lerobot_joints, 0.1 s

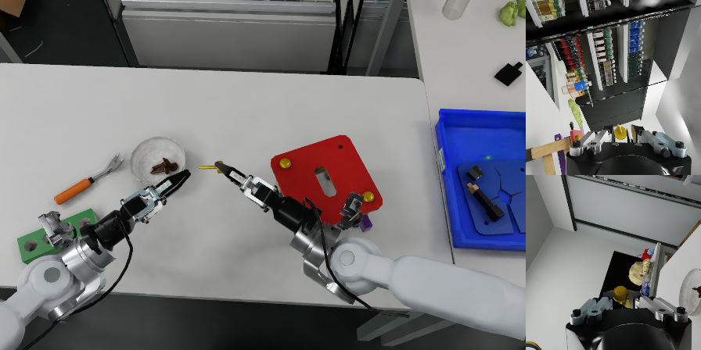R joints 6 50 -75 101 143 16 -26, 514 113 231, 49 87 11, 30 -5 -95, 22. L joints 63 -22 -1 -107 -127 11 31, 494 176 229, 65 -74 16, -30 -6 95, 25. Camera 167 14 896, 45 3 -89, 7 -100 0
{"right_j1.pos": 5.7, "right_j2.pos": 49.6, "right_j3.pos": -74.5, "right_j4.pos": 101.3, "right_j5.pos": 142.9, "right_j6.pos": 15.6, "right_j7.pos": -25.8, "right_grip.pos": 24, "left_j1.pos": 62.9, "left_j2.pos": -21.6, "left_j3.pos": -1.3, "left_j4.pos": -107.4, "left_j5.pos": -127.3, "left_j6.pos": 11.3, "left_j7.pos": 31.3, "left_grip.pos": 28}

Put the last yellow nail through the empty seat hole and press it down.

{"right_j1.pos": 11.6, "right_j2.pos": 46.0, "right_j3.pos": -76.9, "right_j4.pos": 99.7, "right_j5.pos": 138.6, "right_j6.pos": 8.2, "right_j7.pos": -23.5, "right_grip.pos": 0, "left_j1.pos": 59.9, "left_j2.pos": -19.5, "left_j3.pos": -1.6, "left_j4.pos": -105.0, "left_j5.pos": -120.9, "left_j6.pos": 13.6, "left_j7.pos": 32.0, "left_grip.pos": 37}
